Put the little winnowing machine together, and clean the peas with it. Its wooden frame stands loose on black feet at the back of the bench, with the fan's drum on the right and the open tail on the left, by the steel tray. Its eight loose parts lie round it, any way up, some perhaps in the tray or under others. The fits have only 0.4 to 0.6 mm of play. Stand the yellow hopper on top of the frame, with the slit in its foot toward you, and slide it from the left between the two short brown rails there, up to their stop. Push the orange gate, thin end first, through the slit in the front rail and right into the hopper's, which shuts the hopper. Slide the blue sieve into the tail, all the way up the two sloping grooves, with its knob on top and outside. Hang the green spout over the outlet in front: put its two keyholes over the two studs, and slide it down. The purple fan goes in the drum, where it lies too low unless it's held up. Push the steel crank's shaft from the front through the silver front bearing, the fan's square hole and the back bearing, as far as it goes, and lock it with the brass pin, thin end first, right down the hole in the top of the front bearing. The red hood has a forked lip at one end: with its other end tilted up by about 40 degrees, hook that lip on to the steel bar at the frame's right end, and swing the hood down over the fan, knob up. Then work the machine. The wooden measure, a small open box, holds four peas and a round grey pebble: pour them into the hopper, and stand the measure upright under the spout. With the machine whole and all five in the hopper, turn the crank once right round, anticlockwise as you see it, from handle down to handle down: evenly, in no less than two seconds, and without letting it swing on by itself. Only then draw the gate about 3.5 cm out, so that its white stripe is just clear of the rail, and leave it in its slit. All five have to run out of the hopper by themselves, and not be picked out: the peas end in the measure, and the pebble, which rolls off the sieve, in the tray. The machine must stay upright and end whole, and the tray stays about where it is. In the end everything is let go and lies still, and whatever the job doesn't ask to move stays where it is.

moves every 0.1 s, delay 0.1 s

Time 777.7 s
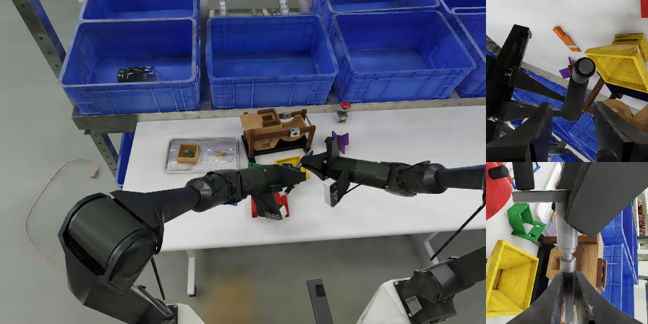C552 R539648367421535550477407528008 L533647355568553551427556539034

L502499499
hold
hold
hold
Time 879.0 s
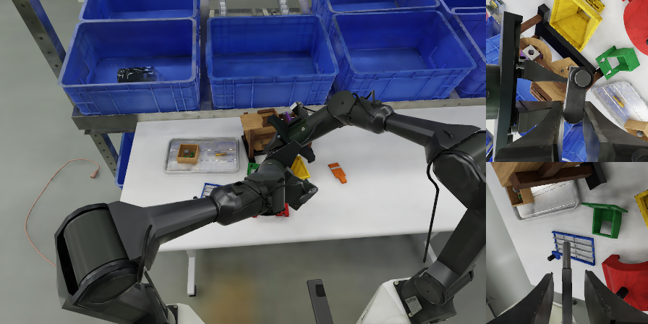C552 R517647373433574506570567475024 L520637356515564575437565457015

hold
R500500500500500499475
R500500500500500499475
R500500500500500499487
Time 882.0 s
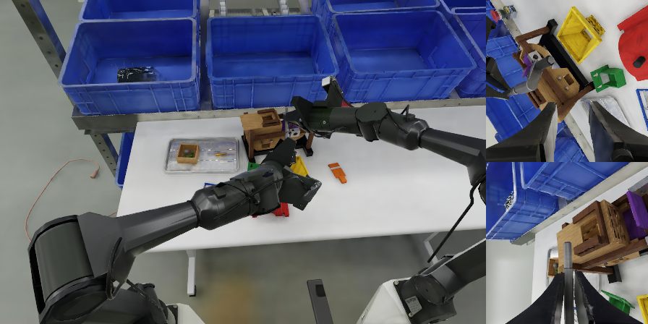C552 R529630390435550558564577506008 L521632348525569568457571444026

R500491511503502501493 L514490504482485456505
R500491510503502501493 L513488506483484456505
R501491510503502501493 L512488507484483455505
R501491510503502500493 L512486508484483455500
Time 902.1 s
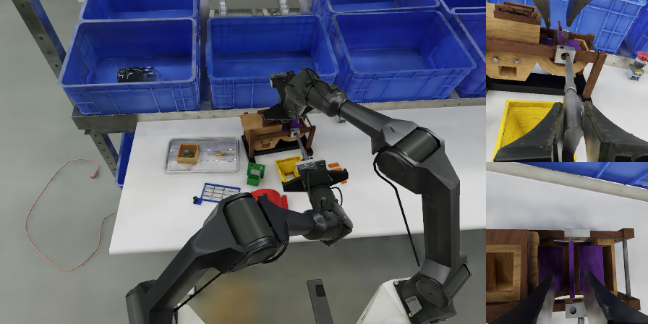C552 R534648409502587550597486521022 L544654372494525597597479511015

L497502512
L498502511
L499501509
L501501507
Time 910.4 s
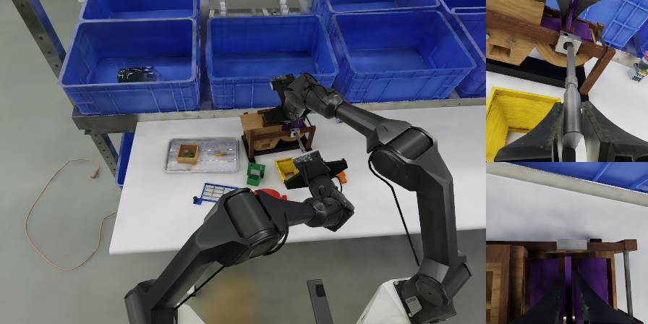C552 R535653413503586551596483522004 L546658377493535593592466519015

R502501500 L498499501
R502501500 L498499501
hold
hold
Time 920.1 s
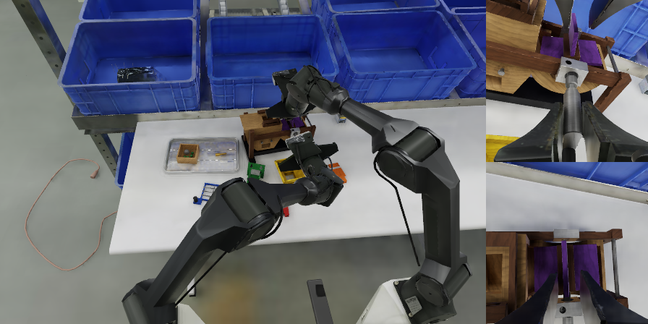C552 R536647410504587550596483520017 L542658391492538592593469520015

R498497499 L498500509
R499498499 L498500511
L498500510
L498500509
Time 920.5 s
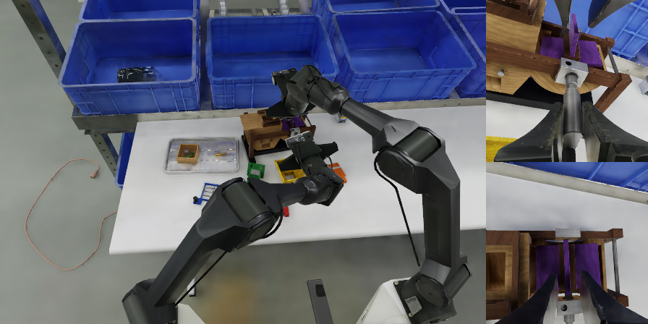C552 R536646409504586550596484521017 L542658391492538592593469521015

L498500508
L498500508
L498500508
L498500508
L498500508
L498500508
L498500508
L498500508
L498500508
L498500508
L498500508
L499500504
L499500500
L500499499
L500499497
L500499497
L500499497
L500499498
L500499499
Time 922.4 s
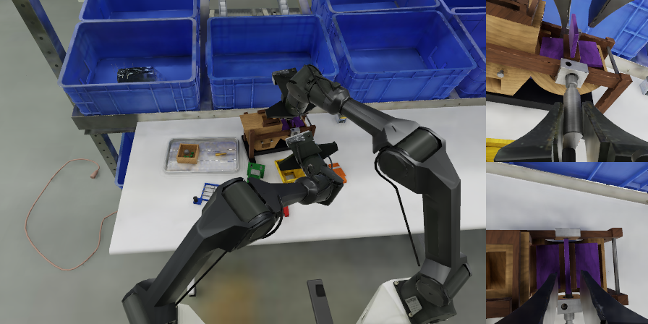C552 R536646409504586550596484521017 L542658392492537592593470520015

L500499501
L499499502
L499499503
L499499504
L499499505
L498500506
L498499507
L498499509
L498499508
L498499508
L498499508
L498499508
L498499508
L498500508
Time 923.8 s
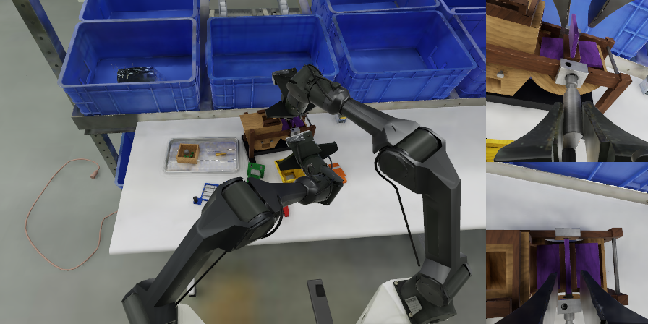C552 R536646409504586550596484521017 L542658392492538592593470520015

L498499508
L498499508
L498500508
L498500507
L498499508
L498500508
L498500507
L499499504
L499499501
L500499499
L500499498
hold
L500499499
L499498500
L499498501
L499498501
L499497502
L499497502
L499497502
L499497503
L499497503
L499497503
L499498503
L499498503
L499498503
L499498503
L499498503
L499498503
L499499503
L499498503
L499498503
L499498503
L499498503
L499498503
L499498503
L499499503
L500498500
L500498497
L501498495
L501498494
L501499494
L501499493
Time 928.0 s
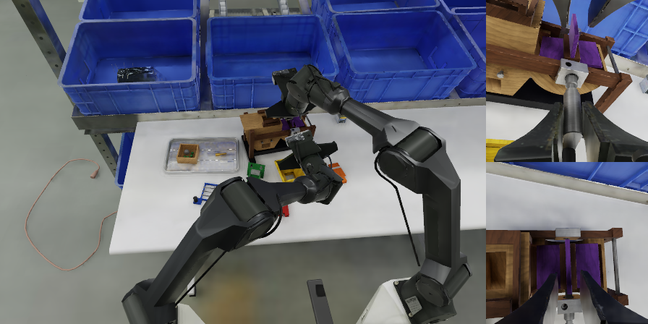C552 R536646409504586550596484521017 L542658392493538592593470520015

L501498493
L502498494
L502499494
L502498494
L502498494
L501499495
L500499496
L500499496
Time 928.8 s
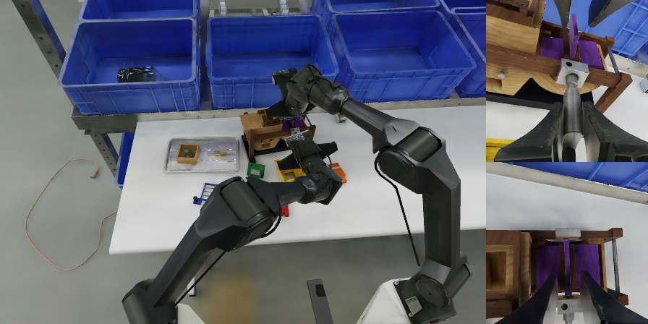C552 R536646409504586550596484521017 L542658391493538592593470520015

L500499497
hold
hold
hold
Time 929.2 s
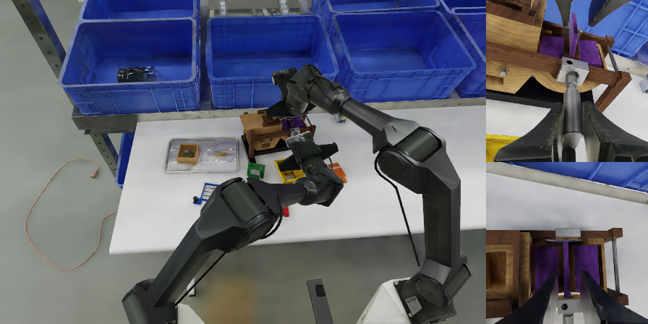C552 R536646409504586550596484521017 L542658390492538592593470520015

hold
L500500501501500500490
L500499502502500500490
L500500502
L499500503
L499500504
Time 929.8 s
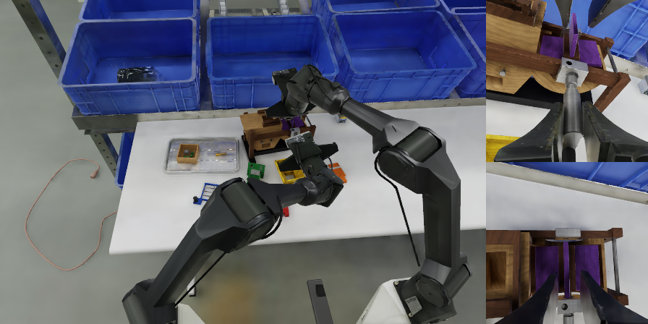C552 R536646409504586550596484521017 L542657391492537593593469520015

L499500505
L499500506
L499500506
L499500507
L500500507
L500500507
L499500508
L499500507
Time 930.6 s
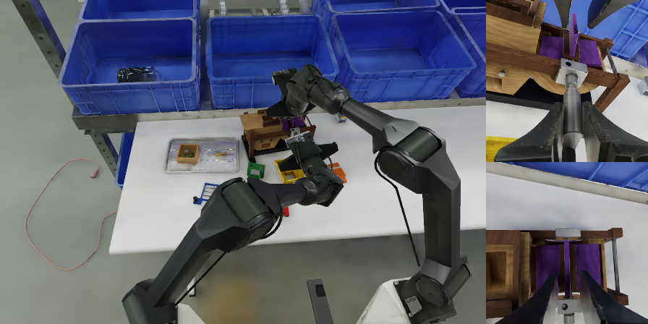C552 R536646409504586550596484521017 L542657391492537593593469520015

L499500507
L499500506
L500500506
L500501506
L500500506
L499500505
L499500505
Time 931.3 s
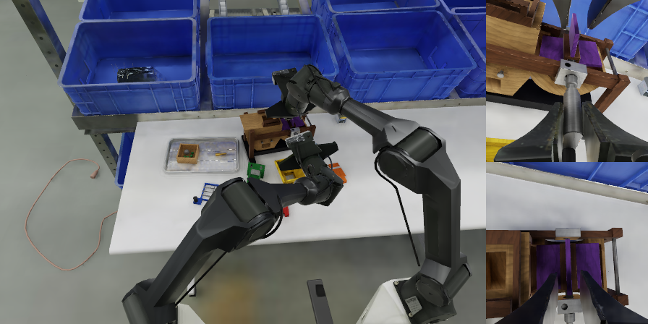C552 R536646409504586550596484521017 L542657391492537593593469520015

L499500504
L499500504
L499500503
L499500503
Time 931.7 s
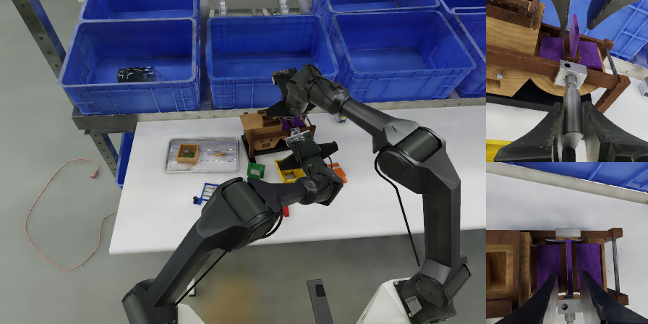C552 R536646409504586550596484521017 L542657392492537593593469520015

L499500502
L499500502
hold
hold
hold
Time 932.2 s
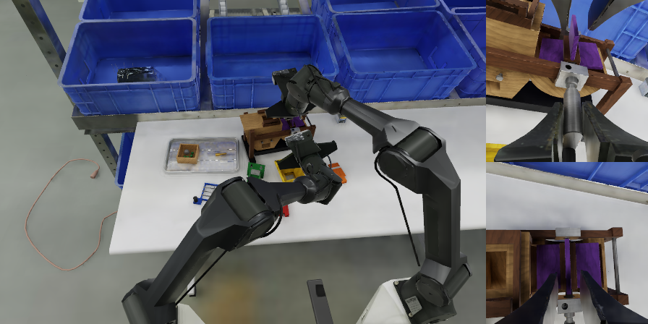C552 R536646409504586550596484521017 L542658393492537593593469520015

L501500500500499500490
hold
L500499500
L500499501
L500499502
L500499503
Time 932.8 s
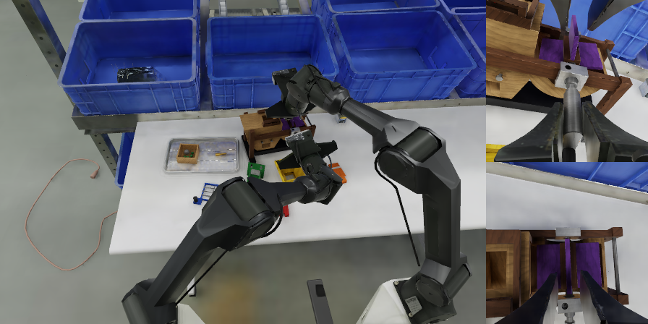C552 R536646409504586550596484521017 L542658393492537593593469520015

L499500503
L499500504
L499499504
L499499505
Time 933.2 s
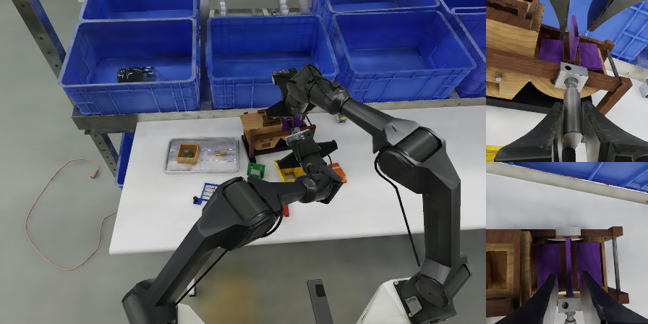C552 R536646409504586550596484521017 L542658393492536593593469520015

L498500505
L498500505
L498500504
L498500504
L498499504
L498500503
L499500503
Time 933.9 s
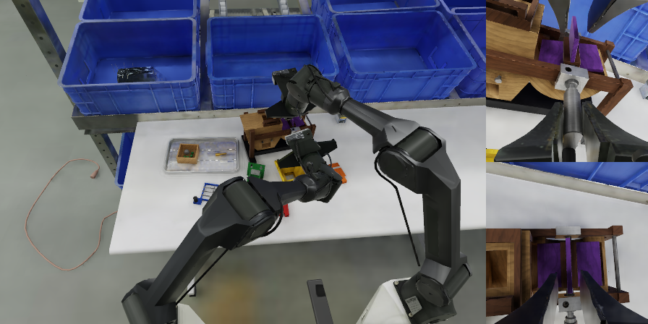C552 R536646409504586550596484521017 L542658394492536593593469520015

L498500503
L498500503
L499499503
L499500503
L499500503
L498499503
L498499503
L498500503
L499500500500499500490
L500500498
L500499497499498500490
L501499495
L501499495
L500499495
L500499496
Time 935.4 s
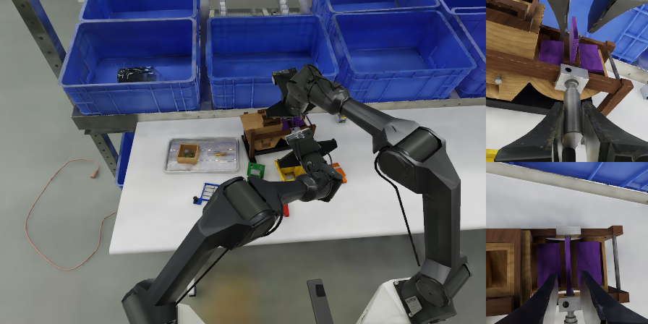C552 R536646409504586550596484521017 L542658394491537593593469521015

L500499498
hold
L500500499
L499500500
L499499501
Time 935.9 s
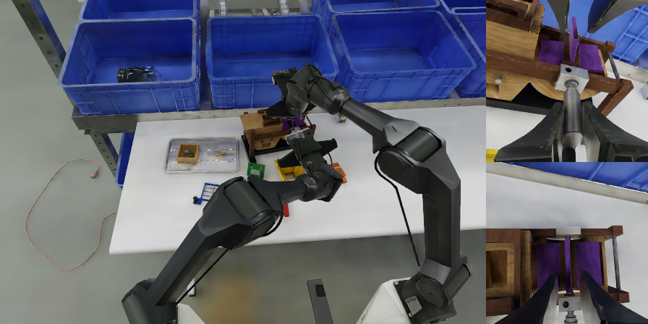C552 R536646409504586550596484521017 L542658394491537592593469521015

L499500501
L499499502
L499500502
L499500502
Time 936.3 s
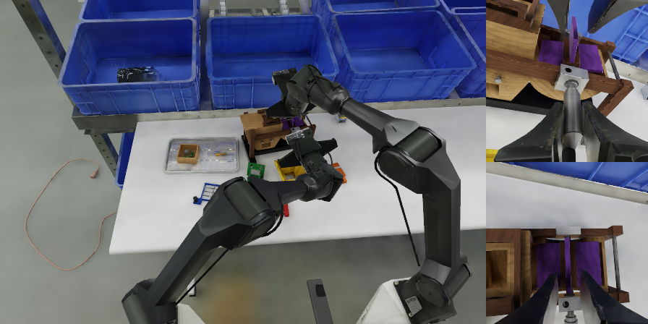C552 R536646409504586550596484521017 L542658394491537592593469522015

L499500502
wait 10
L499500502
L498500503
L498500504
L498500504
L498500505
L497500506
L497500506
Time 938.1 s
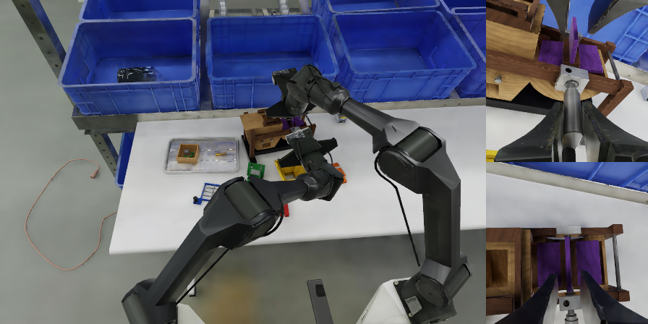C552 R536646409504586550596484521017 L542658395490537592592469522015

L498500505
hold
hold
hold
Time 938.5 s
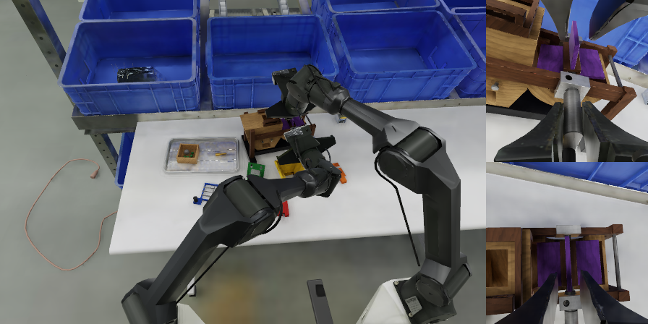C552 R536646409504586550596484521017 L542657397491537592592468522015

L500500497
L500500497
L500500497
L500500497
L500500497
L500500497
L500500498
L500500498
L500500498
L500500498
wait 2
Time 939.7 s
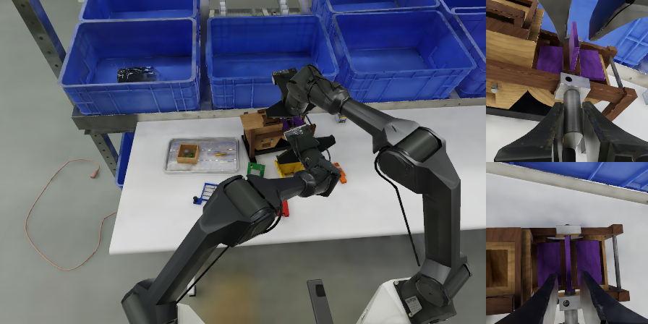C552 R536646409504586550596484521017 L542658397491537592593469522015

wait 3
L498500501
L498500502
L498500503
L499500503
L499500503
L499500502
L499500502
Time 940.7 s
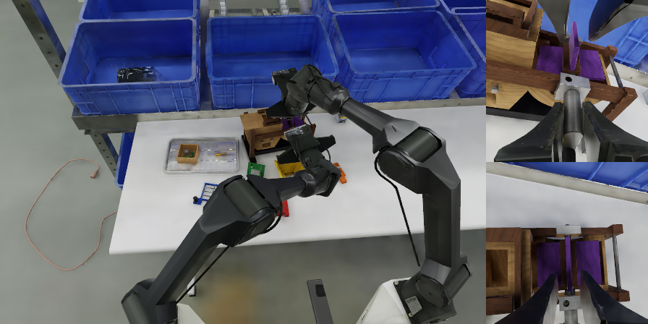C552 R536646409504586550596484521017 L542657397490537592593470522015

L499500502
L499500502
L499500502
L499500502
L500500502
L500500502
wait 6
R502489498501498502500 L500500501500500500514
R504478496501495504500 L500500501500500500513
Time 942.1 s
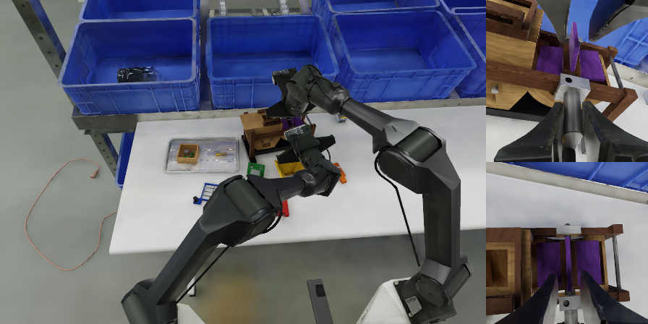C552 R536646409504586550596484521017 L542657397490537592593470522016

R505460491502489507516 L500500501500500500510
R507447488503485509516 L505504496
R507438485506481510536 L508505495
R505434483508478511528 L508505495
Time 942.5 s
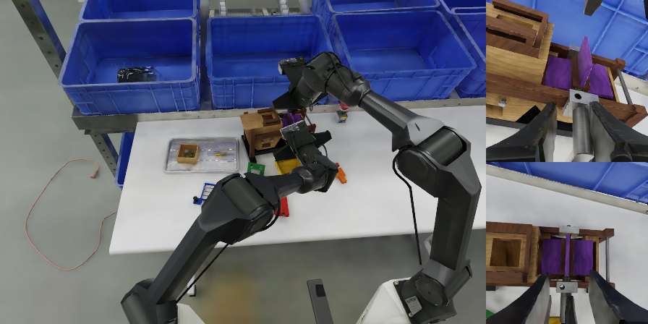C552 R537633406491585551594490532037 L539656400487536592592469525027

R502441480509474511516 L509500484499503500536
R501448479510471511500 L509496473499502500535
R508463476510470510500 L509491469499503498525
R516474475511469510500 L509487469500503495507
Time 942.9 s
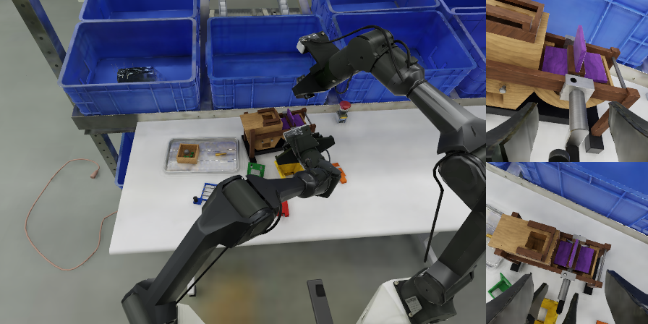C552 R541614398468579552583496556059 L541656395490537592593471522060

R526488475511475510500 L505493478498506486494
R532496477511480510500 L503499486495510479493
R532509481509488510500 L492506489489512472479
R530519484506493510500 L480510489484512468483
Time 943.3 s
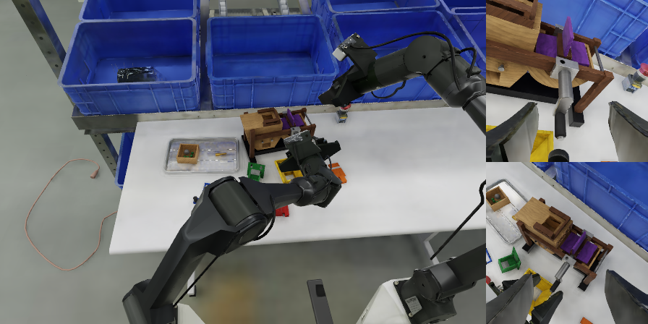C552 R553609387449571549564494576059 L543653387503540592589458515054

R524527489502499510500 L461512490479506465485
R520531492498502510500 L451512489475501464493
R514527496496503510500 L446512489471496465500
R509523498495504509500 L446513489469492465500
